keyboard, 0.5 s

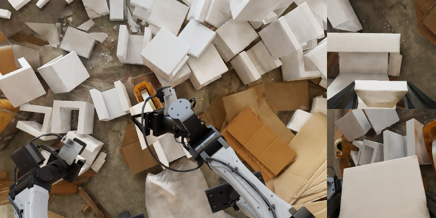R -57 711 35, -79 57 24, 61 76 22, 83. L -305 825 -109, 16 97 18, 88 -6 -47, 51. Camera 970, 0 100 8, 100 0 0

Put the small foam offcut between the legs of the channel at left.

R> r1 x41 L> a6 f18 x41
